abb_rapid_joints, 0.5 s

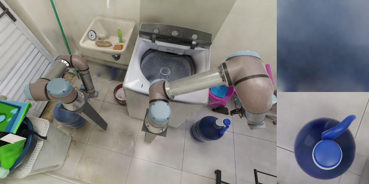R joints 12 -37 91 -143 -91 -97, 275 -926 743, 0 0 -100, -34 94 0, 87. L joints 109 26 87 -177 -61 46, 131 621 262, -50 33 -80, 54 84 1, 88. Camera -240 -242 1788, 43 11 -89, 26 -97 0
T_ROB_R: MoveAbsJ [12.3,-37.4,90.7,-142.9,-90.6,-96.9], vmax, fine, tool0;
T_ROB_R: g_MoveTo 87.2;
T_ROB_L: MoveAbsJ [108.8,25.6,86.5,-177.1,-61.1,45.8], vmax, fine, tool0;
T_ROB_L: g_MoveTo 87.5;

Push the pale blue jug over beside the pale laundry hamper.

T_ROB_R: g_MoveTo 87.6;
T_ROB_L: MoveAbsJ [108.4,25.4,86.6,-176.8,-61.3,45.4], vmax, fine, tool0;
T_ROB_L: g_MoveTo 87.4;
